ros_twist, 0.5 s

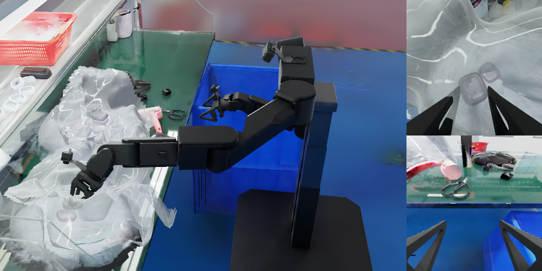R 368 -227 4, 92 0 -39, 1 -100 1, 99. L 606 637 208, 54 41 -73, 8 -89 -44, 51. Camera 103 1563 1107, 12 -82 -56, -99 -15 0

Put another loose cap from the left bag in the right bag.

right_twist: {linear: {x: 0.000, y: 0.000, z: 0.000}, angular: {x: 0.00, y: 0.00, z: 0.00}}
right_gripper: {position: 0.100}
left_twist: {linear: {x: 0.026, y: -0.150, z: 0.107}, angular: {x: -0.26, y: -0.07, z: -0.27}}
left_gripper: {position: 0.048}
